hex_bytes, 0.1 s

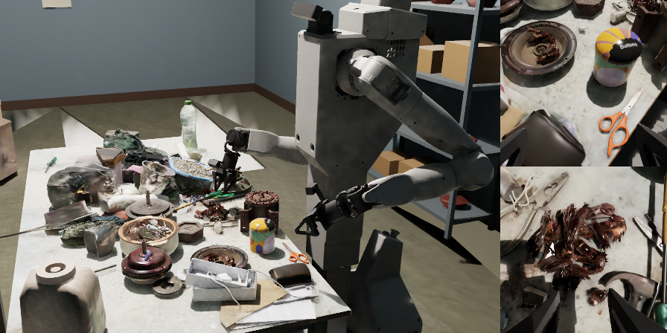R -115 821 1982, -30 88 -38, -79 0 61, 40. L 167 749 1526, -72 57 38, 47 0 88, 89. Camera 912, 0 34 94, 100 0 0

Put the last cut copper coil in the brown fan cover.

7CB8288177F77FB8038EC800800800800800800031
